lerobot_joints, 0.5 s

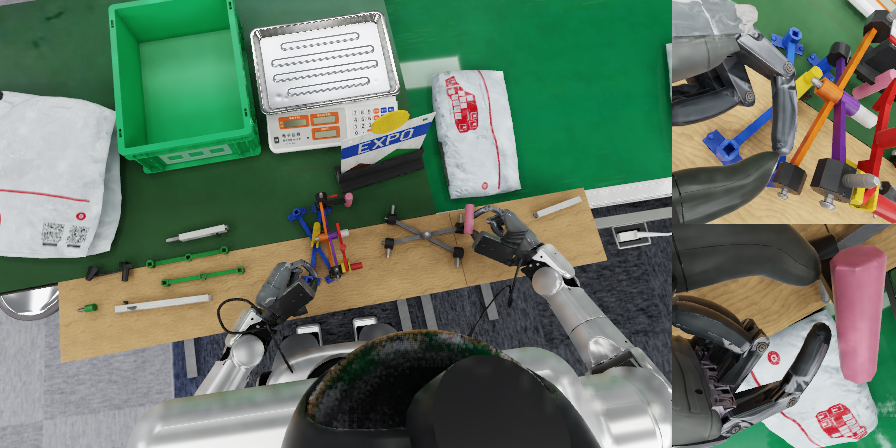R joints 2 -38 21 -72 16 -6 -28, 322 -338 68, 19 69 -70, 97 -26 0, 28, tips 67 137 106, 67 145 132, 26 100 80, 23 99 84, 8 124 87. L joints 8 5 -33 -85 -26 3 -12, 240 37 112, 9 -90 -44, -100 -10 -1, 0, tips 34 -140 91, 21 -127 140, -11 -109 87, -17 -111 85, -26 -133 88. Camera 155 10 1008, 22 -3 -98, -13 -99 0
{"right_j1.pos": 2.0, "right_j2.pos": -37.7, "right_j3.pos": 20.7, "right_j4.pos": -72.3, "right_j5.pos": 15.7, "right_j6.pos": -5.7, "right_j7.pos": -27.9, "right_grip.pos": 27, "right_thumb_x.pos": 66.9, "right_thumb_y.pos": 137.2, "right_thumb_z.pos": 106.2, "right_index_x.pos": 67.4, "right_index_y.pos": 144.7, "right_index_z.pos": 131.7, "right_middle_x.pos": 26.1, "right_middle_y.pos": 100.4, "right_middle_z.pos": 80.5, "right_ring_x.pos": 22.5, "right_ring_y.pos": 98.8, "right_ring_z.pos": 84.0, "right_little_x.pos": 8.4, "right_little_y.pos": 124.1, "right_little_z.pos": 87.4, "left_j1.pos": 8.5, "left_j2.pos": 5.2, "left_j3.pos": -32.6, "left_j4.pos": -85.4, "left_j5.pos": -25.6, "left_j6.pos": 2.6, "left_j7.pos": -11.7, "left_grip.pos": 0, "left_thumb_x.pos": 33.8, "left_thumb_y.pos": -140.3, "left_thumb_z.pos": 91.1, "left_index_x.pos": 20.7, "left_index_y.pos": -126.9, "left_index_z.pos": 139.6, "left_middle_x.pos": -11.1, "left_middle_y.pos": -108.8, "left_middle_z.pos": 86.7, "left_ring_x.pos": -17.2, "left_ring_y.pos": -111.3, "left_ring_z.pos": 84.9, "left_little_x.pos": -26.2, "left_little_y.pos": -132.7, "left_little_z.pos": 88.1}

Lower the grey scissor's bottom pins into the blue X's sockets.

{"right_j1.pos": -1.4, "right_j2.pos": -33.1, "right_j3.pos": 23.0, "right_j4.pos": -66.7, "right_j5.pos": 18.4, "right_j6.pos": -7.5, "right_j7.pos": -29.0, "right_grip.pos": 23, "right_thumb_x.pos": 66.7, "right_thumb_y.pos": 137.6, "right_thumb_z.pos": 105.7, "right_index_x.pos": 67.2, "right_index_y.pos": 144.0, "right_index_z.pos": 131.6, "right_middle_x.pos": 26.1, "right_middle_y.pos": 100.4, "right_middle_z.pos": 80.5, "right_ring_x.pos": 22.5, "right_ring_y.pos": 98.8, "right_ring_z.pos": 83.9, "right_little_x.pos": 8.3, "right_little_y.pos": 124.1, "right_little_z.pos": 87.4, "left_j1.pos": 8.5, "left_j2.pos": 5.2, "left_j3.pos": -32.6, "left_j4.pos": -85.4, "left_j5.pos": -25.6, "left_j6.pos": 2.6, "left_j7.pos": -11.7, "left_grip.pos": 0, "left_thumb_x.pos": 34.0, "left_thumb_y.pos": -140.2, "left_thumb_z.pos": 91.8, "left_index_x.pos": 20.5, "left_index_y.pos": -126.2, "left_index_z.pos": 139.1, "left_middle_x.pos": -11.1, "left_middle_y.pos": -108.8, "left_middle_z.pos": 86.6, "left_ring_x.pos": -17.2, "left_ring_y.pos": -111.3, "left_ring_z.pos": 84.9, "left_little_x.pos": -26.2, "left_little_y.pos": -132.7, "left_little_z.pos": 88.1}
